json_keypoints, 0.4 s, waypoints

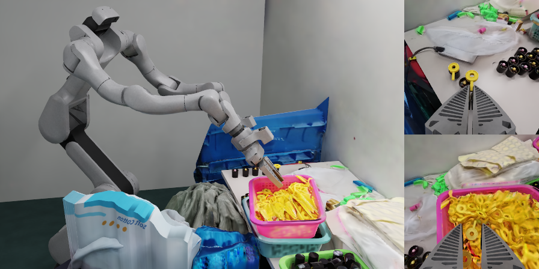R 821 -157 172, 66 6 -75, 11 -99 2, 40. L 649 236 72, 60 -11 -79, -17 -99 0, 6. Camera 1068 -1665 907, -32 88 -34, 94 34 0
{"right": {"points": [741.7, -164.1, 261.9, 817.9, -126.8, 171.9, 824.7, -186.2, 172.9]}, "left": {"points": [576.3, 248.8, 166.5, 646.6, 223.2, 71.8, 651.0, 248.4, 71.7]}}

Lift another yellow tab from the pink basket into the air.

{"right": {"points": [743.7, -163.5, 252.7, 820.3, -125.1, 163.2, 827.0, -186.3, 163.9]}, "left": {"points": [576.5, 249.4, 167.1, 647.7, 226.7, 72.6, 651.1, 246.4, 72.6]}}
